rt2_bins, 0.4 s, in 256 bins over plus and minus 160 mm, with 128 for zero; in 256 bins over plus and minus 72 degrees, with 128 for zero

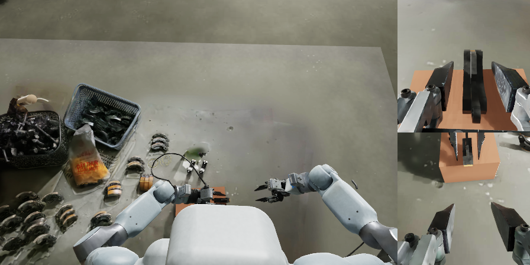R 357 -200 148, -4 70 -71, 100 6 0, 42. L 347 -62 84, 5 -88 -48, -100 -6 0, 42. Camera -1 30 1442, 45 2 -89, 3 -100 -1

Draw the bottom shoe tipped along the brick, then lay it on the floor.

0 128 128 128 128 128 128 149 128 128 128 127 128 127 255
